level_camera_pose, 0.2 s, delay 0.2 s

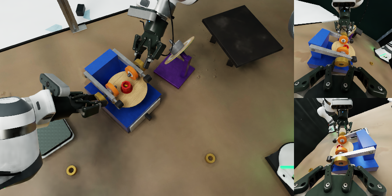R -23 624 436, -37 57 -73, -68 38 63, 52. L -162 626 290, 71 57 41, 68 -38 -63, 53. Camera 788, 0 90 43, 100 0 0
R494656359463557427432538563052 L459656322571557541568462437053

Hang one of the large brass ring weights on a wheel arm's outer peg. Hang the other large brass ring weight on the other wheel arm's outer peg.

R493656358462557427433537564012 L462657325571557541568462437012
